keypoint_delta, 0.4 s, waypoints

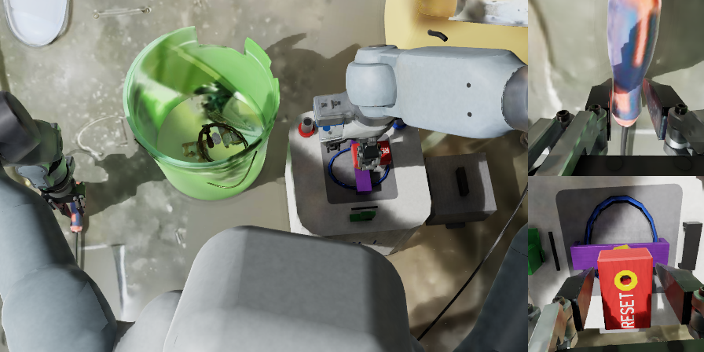R 179 1132 427, 6 100 0, -10 0 99, 54. L -421 1432 397, 1 98 -19, 99 1 10, 25. Camera 1450, 0 95 32, 100 0 0

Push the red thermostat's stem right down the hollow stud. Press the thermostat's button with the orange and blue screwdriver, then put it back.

R500454501500500495499500504 L500500500474500498525500503
